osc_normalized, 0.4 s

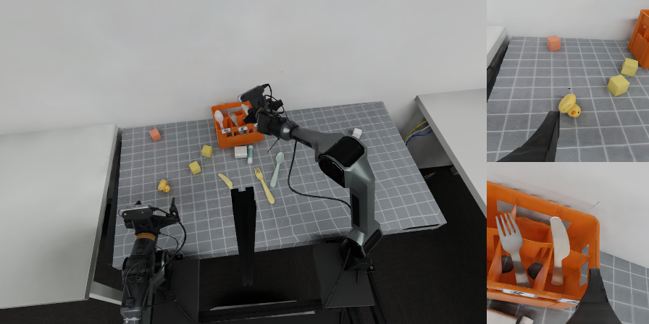R 499 -69 215, 79 -2 -61, 23 -92 32, 41. L 173 291 186, 92 -3 -38, -2 -100 3, 100. Camera -200 46 970, 53 -3 -85, -10 -100 -2

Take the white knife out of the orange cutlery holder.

[0.040, 0.147, -0.160, -0.026, -0.012, 0.039, 0.20, 0.000, 0.000, 0.000, 0.000, 0.000, 0.000, -1.00]
